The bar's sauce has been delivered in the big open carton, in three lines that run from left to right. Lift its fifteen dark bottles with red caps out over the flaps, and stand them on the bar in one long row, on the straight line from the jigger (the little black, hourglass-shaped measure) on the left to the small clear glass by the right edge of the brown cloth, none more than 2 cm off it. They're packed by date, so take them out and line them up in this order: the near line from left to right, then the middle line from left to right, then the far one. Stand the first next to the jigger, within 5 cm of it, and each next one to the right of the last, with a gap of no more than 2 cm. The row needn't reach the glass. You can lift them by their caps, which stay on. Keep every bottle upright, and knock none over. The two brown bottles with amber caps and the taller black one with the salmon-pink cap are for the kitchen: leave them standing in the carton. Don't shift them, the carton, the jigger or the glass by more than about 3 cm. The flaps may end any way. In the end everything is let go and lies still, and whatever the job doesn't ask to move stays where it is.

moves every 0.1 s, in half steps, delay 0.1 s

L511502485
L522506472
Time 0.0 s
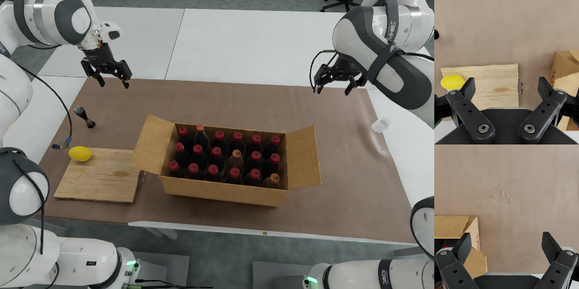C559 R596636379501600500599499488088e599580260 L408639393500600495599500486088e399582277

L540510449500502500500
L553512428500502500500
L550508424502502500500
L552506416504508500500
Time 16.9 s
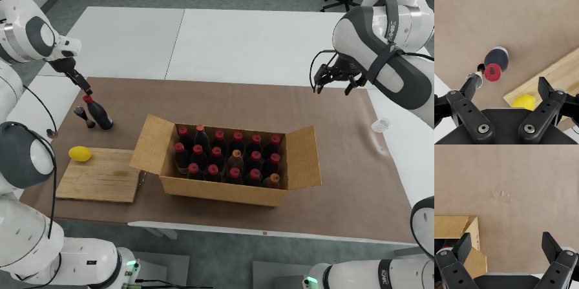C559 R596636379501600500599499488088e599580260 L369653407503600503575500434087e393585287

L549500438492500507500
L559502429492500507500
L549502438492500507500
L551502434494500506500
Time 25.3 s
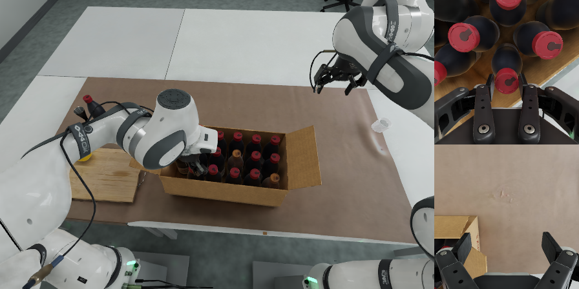C559 R596636379501600500599499488088e599580260 L477670326500600500564500423032e397581239

L500500500500502500468
L500500500500500500468
L500500500500500500468
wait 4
L500484500
L500468500
L500430500
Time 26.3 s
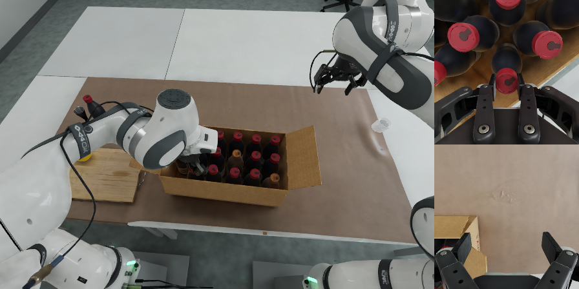C559 R596636379501600500599499488088e599580260 L477670326500600499564500423032e397581239

L502396504
L501360508
L497338508
L493326509
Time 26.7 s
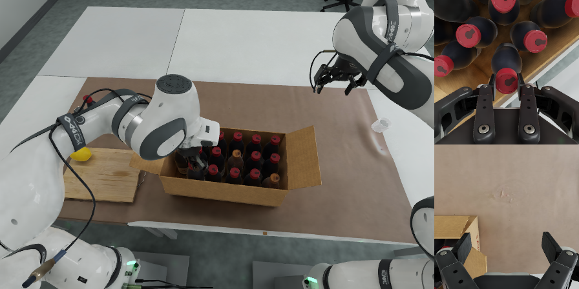C559 R596636379501600500599499488088e599580260 L478656325500600497563498423032e397581239

L490322507506498500490
L490324507506498502490
L491328509506496502490
L481332517506496502490
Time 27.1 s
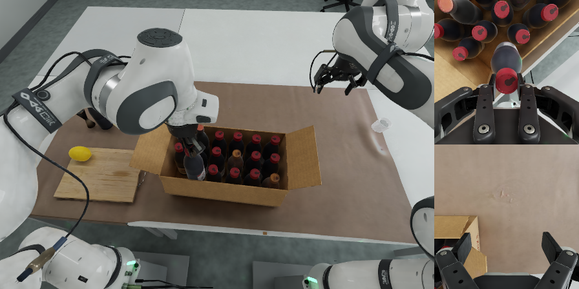C559 R596636379501600500599499488088e599580260 L478631324501600498563498422032e397581239

L472338526504494504490
L445356548502492504490
L425372572502492504490
L416404585504494504490
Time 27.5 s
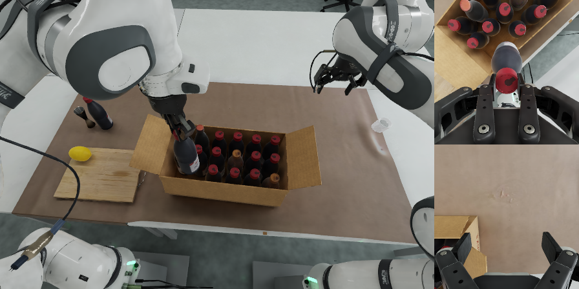C559 R596636379501600500599499488088e599580260 L472609325501600498564498423032e398580242

L414432587504494504490
L420450580504496504490
L442466561504496504490
L440472559504496504490
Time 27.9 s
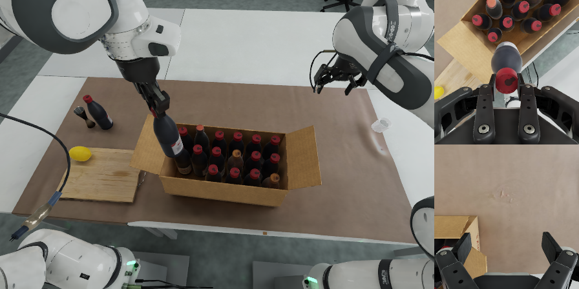C559 R596636379501600500599499488088e599580260 L460601335502600498565497424032e399580247

L432476561506496504490
L421476568506496504490
L432480559506496504490
L430484561504496504490
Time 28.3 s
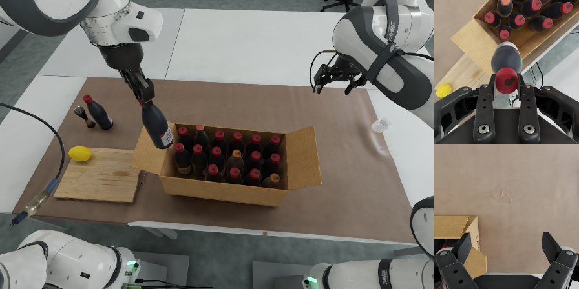C559 R596636379501600500599499488088e599580260 L451599342502600498565497424032e399579250

L429488566504496506490
L421492572504496506490
L434492561504496506490
L433496563506496504490
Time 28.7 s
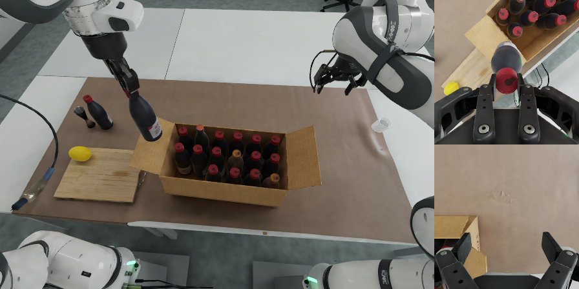C559 R596636379501600500599499488088e599580260 L442600349502600497565497424032e398579252

L431498567506496506490
L421502574506494506490
L437500567506494506490
L437504571508496503490
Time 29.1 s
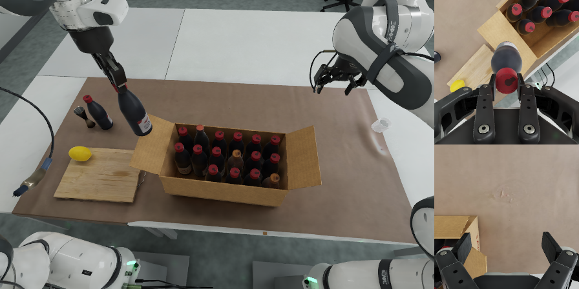C559 R596636379501600500599499488088e599580260 L432601355502600496566496425032e398579255

L435508575508496505490
L426512582508496505490
L437508569508496505490
L437512571508496505490
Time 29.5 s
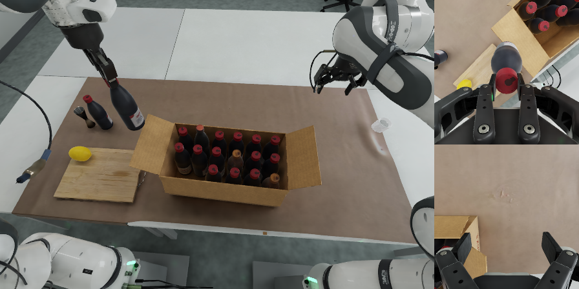C559 R596636379501600500599499488088e599580260 L424604363502600497567496425032e398579259

L437518573508496505490
L430522580508496505490
L441518567506496506490
L441524569507496508490
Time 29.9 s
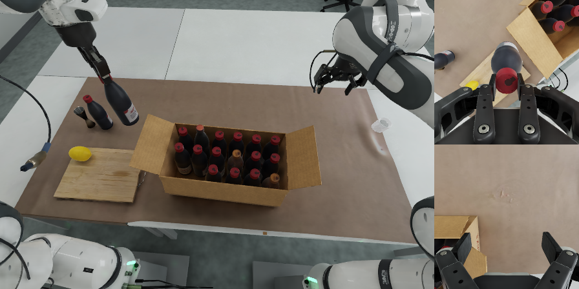C559 R596636379501600500599499488088e599580260 L416609371503600497567496426032e398579262

L439528571507496508490
L436532577507496508490
L445524564507496508490
L445530566507496508490
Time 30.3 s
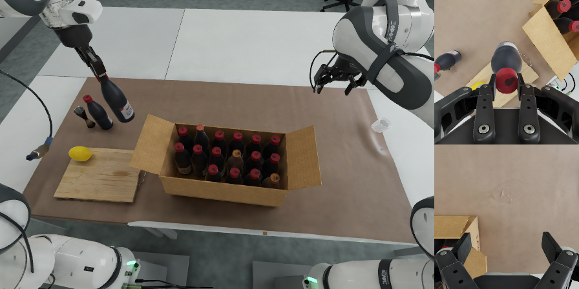C559 R596636379501600500599499488088e599580260 L409614378503600497568496427032e397580267

L445534568507498508490
L439542573507498508490
L448534560507498508490
L448540560507496508490
